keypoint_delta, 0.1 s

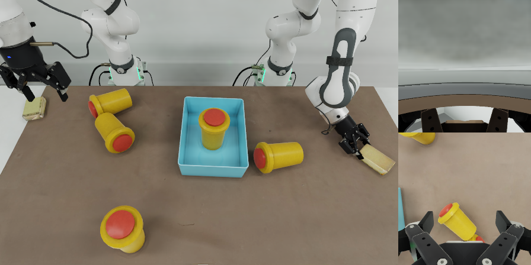R -383 497 465, 6 99 -14, -100 7 6, 88. L 660 852 533, 60 43 -67, 75 0 66, 67. Camera 868, 1 81 59, 100 -1 0

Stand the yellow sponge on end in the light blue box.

L496472501470500472530499526
